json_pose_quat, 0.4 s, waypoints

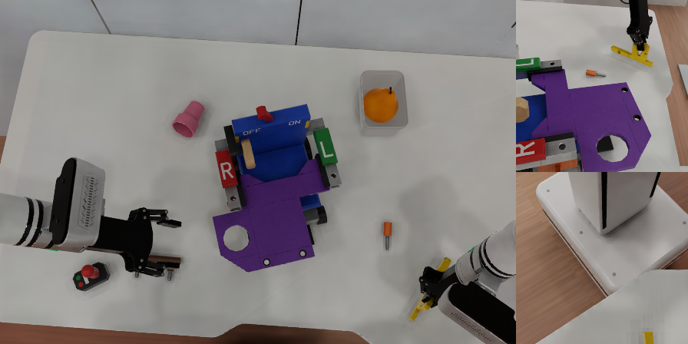R 210 -270 67, -22 15 -97, 57 82 -1, 8. L 274 153 191, 0 -69 -72, -100 -2 2, 57. Camera 160 18 920, 30 1 -95, 2 -100 0
{"right": {"position": [0.210, -0.270, 0.067], "rotation": [0.126, -0.298, -0.945, -0.037], "gripper": 0.008}, "left": {"position": [0.274, 0.153, 0.191], "rotation": [0.268, 0.665, -0.647, 0.260], "gripper": 0.057}}

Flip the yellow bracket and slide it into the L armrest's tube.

{"right": {"position": [0.248, -0.210, 0.127], "rotation": [0.132, -0.551, -0.820, -0.079], "gripper": 0.000}, "left": {"position": [0.315, 0.084, 0.251], "rotation": [0.234, 0.697, -0.629, 0.252], "gripper": 0.058}}
